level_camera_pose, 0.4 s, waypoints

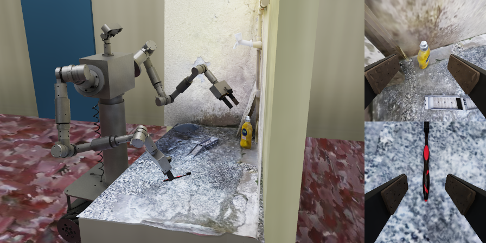R -69 825 1479, 39 89 22, 48 1 -88, 58. L 312 600 1945, 61 68 -40, -54 -1 -84, 78. Camera 859, 0 34 94, 100 0 0
R483706620539589522548501412058 L578650736561568460446499416078

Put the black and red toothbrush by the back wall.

R484708620540589523548501412051 L578650737562568460446500416078
